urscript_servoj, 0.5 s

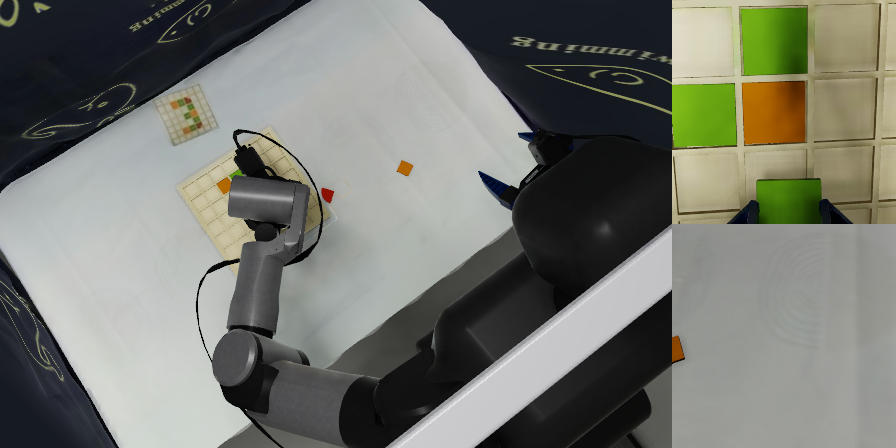R joints 47 -34 20 -140 17 26 -56, 244 -215 126, 80 13 -58, 13 -99 -4, 102. L joints -45 39 -48 -81 -131 -71 -131, 437 157 31, 20 -11 -97, -3 -99 11, 24. Camera 89 283 1415, 18 -14 -97, -60 -80 0
servoj([0.8130, -0.5898, 0.3523, -2.4507, 0.2908, 0.4587, -0.9782]) # right
rq_move(0) # right
servoj([-0.7851, 0.6781, -0.8305, -1.4119, -2.2804, -1.2351, -2.2858]) # left
rq_move(196) # left

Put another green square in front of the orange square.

servoj([-0.7918, 0.6561, -0.8343, -1.3481, -2.2778, -1.2032, -2.2522]) # left
rq_move(202) # left
